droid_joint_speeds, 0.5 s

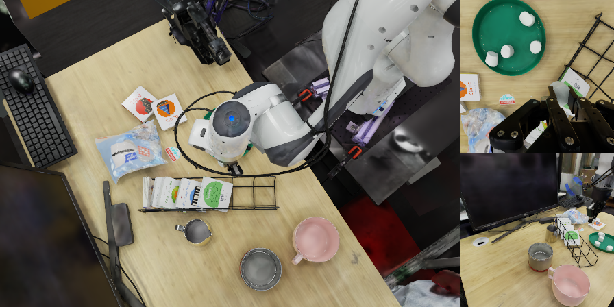R joints -3 2 -4 -134 -3 138 4, 510 -73 173, 2 -5 -100, 17 98 -5, 22. Camera 653 136 1168, -16 -21 -96, -79 62 0

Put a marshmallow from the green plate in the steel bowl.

[0.40, 0.40, 0.20, 0.56, 0.01, -0.16, 0.41, 0.74]
